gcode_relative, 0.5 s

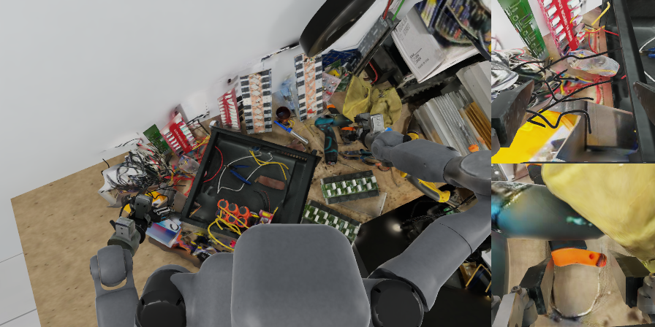R 602 -313 15, 55 17 -82, 29 -96 0, 52. L 298 338 183, 80 -20 -57, -25 -97 -2, 88. Camera 38 56 1267, 31 2 -95, 3 -100 -1

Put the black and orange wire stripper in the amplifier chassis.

T1 G91 G1 X0.5 Y-0.4 Z0.7 A0.0 B0.0 C0.0 S33.1
